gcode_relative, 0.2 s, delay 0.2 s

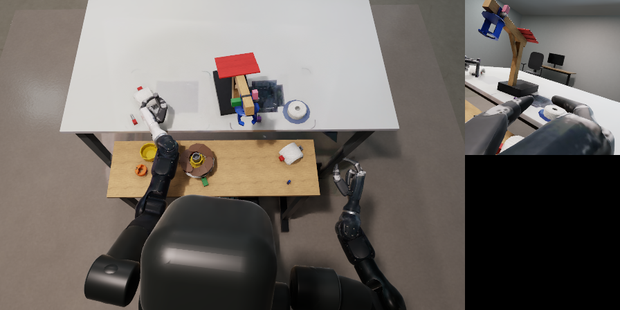R 381 -377 146, 78 61 15, 58 -79 22, 20, tips -1 92 168, 6 136 173, -6 102 117, -26 105 118, -44 107 116. L 631 268 90, 98 -19 0, 19 98 0, 16, tips -6 85 180, -5 127 183, 9 98 122, 27 101 123, 45 104 119. Camera 12 -37 1085, 37 1 -93, 4 -100 0

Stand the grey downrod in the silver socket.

T1 G91 G1 X0.0 Y0.0 Z0.0 A0.0 B0.0 C0.0 S26.9
T2 G91 G1 X-6.7 Y-5.6 Z29.1 A0.5 B0.5 C-6.7 S0.0
